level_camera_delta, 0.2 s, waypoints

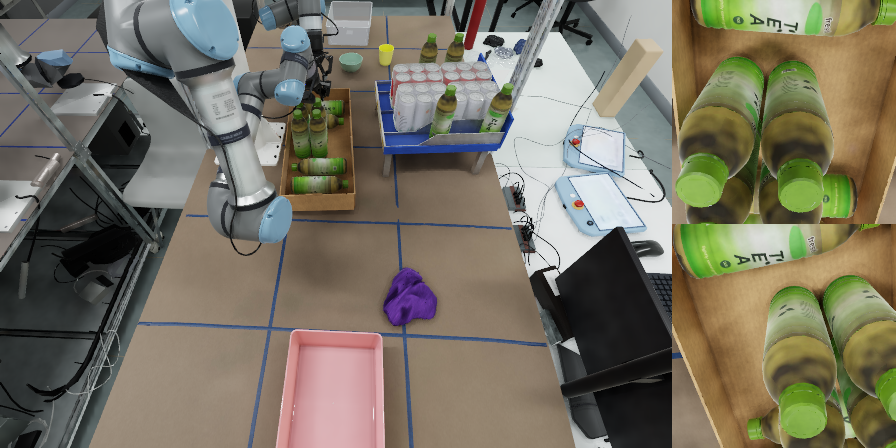R -95 736 1075, 9 89 45, -98 0 19, 56. L -94 735 1147, 4 89 -46, 100 0 8, 56. Camera 1015, -2 81 58, 100 3 0

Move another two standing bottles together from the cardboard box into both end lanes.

R501553499499501500501 L501553501501498501499
